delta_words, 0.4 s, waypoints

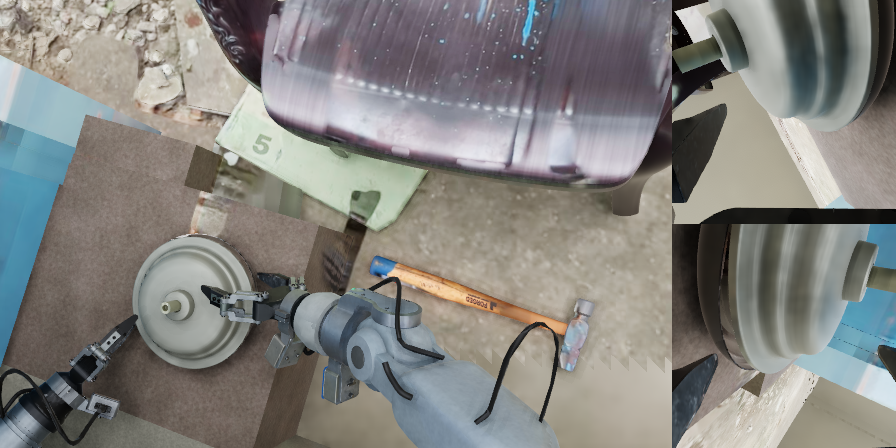R -419 999 20, -87 40 30, -47 -86 -19, 101. L -570 1008 -34, 57 40 71, -49 86 -9, 101. Camera 1071, -25 96 9, 97 26 0

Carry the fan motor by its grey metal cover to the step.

R right 27 up 7 near 11 tipnear 1 tipright 3 open 1 L left 28 up 15 near 22 tipnear 2 tipleft 2 open 1
